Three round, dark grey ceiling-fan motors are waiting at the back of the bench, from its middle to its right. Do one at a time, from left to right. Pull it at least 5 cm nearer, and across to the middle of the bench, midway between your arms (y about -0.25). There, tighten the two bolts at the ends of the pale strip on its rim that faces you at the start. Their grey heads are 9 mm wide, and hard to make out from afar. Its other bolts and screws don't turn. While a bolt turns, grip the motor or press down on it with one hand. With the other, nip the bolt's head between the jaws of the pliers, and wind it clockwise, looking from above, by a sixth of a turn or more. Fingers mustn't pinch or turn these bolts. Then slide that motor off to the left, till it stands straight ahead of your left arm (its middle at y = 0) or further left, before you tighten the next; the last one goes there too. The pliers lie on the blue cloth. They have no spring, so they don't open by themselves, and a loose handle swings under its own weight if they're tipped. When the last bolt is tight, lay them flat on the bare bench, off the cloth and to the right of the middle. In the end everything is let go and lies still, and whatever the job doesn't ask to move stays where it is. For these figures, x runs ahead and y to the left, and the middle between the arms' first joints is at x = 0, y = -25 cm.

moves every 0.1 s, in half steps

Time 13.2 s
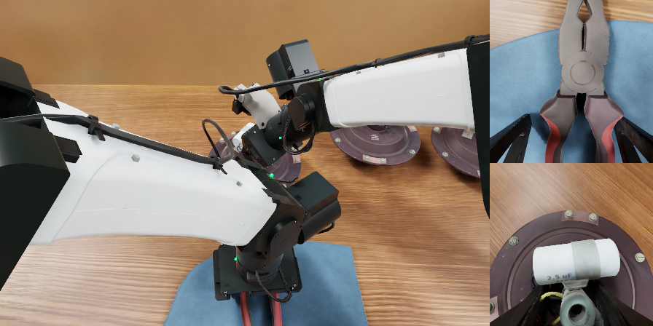C548 R501615361457580543568498573039 L502631302497599511599502512074

R500500500500500500490 L508464503501500499506
L517446509
R500500500500500500504 L525434515504500493500
L529446519507500490500
R500500500500500500490 L528464518509500489500
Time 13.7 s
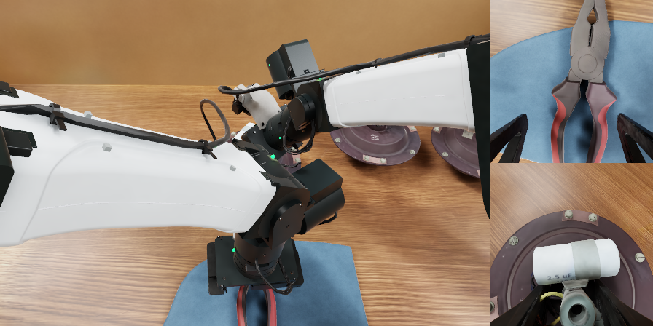C548 R501615361457580543568498573039 L501625302495599509599504512078

L521478513506500492500
R501500499500500500504 L520482512506500494500
L518482510506500494500
R501502499500500500490 L520482512506500494500
L518484510506500494500
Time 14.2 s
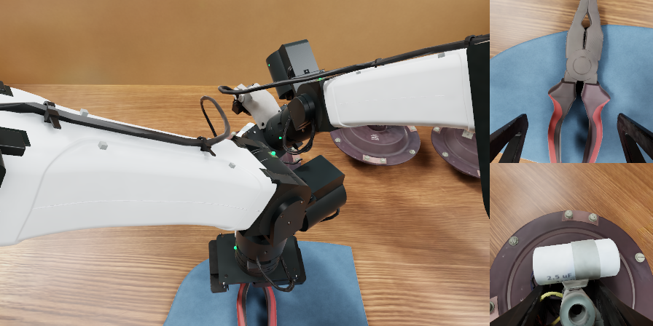C548 R501615361457580543568498573039 L502624302496599510599503512078

R501502499500500500504 L513486507
L506492503
R501502499500500500490 L503496503
hold
R501502499499500499504
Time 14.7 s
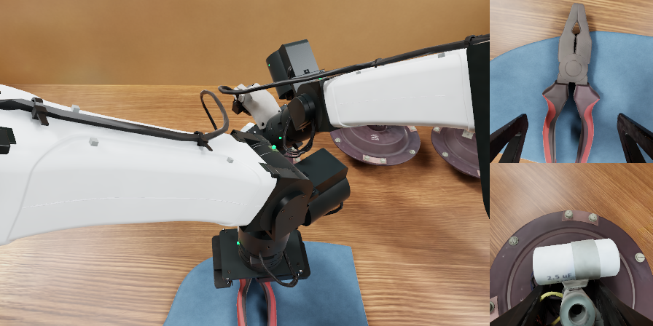C548 R501615361457580543568498573039 L503622303498599511599501512078

hold
hold
R500500500500500500490 L494502497510502502493
L492502494521506502493
R500500500500500500504 L482504484541512505482
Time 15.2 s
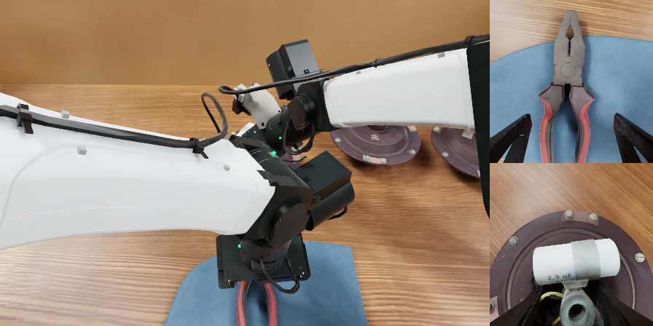C548 R501615361457580543568498573039 L504621303500598519600498510068

L466508477555514508485
R500500500500500500490 L455512477565514513478
L448510483572512514485
R500502500500500500504 L448508492562508515486
L449504499551504515493
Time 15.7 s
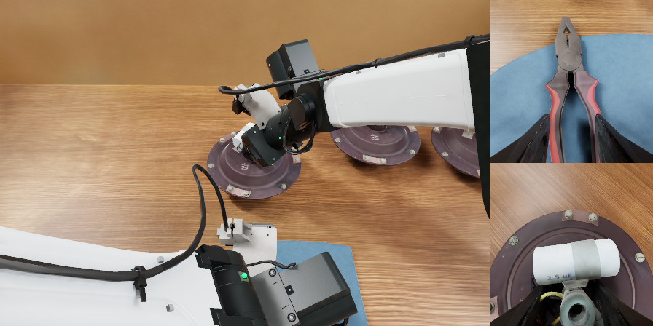C548 R501615361457580543568498573039 L501622298505583556600497495038

R501500499500500500490 L460502508534500512500
L470502507520498509500
R500500500500500500504 L477504505510498507500
L482508501506498506500
L482510498503500506500
